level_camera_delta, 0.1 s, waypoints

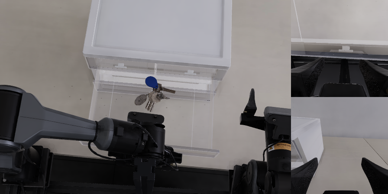R 306 785 284, 13 25 96, 99 -6 -12, 99. L -4 860 151, -5 100 3, 99 5 -10, 76. Camera 978, 0 94 34, 100 0 0

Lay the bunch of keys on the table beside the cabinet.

R500500500 L501466503499499488514
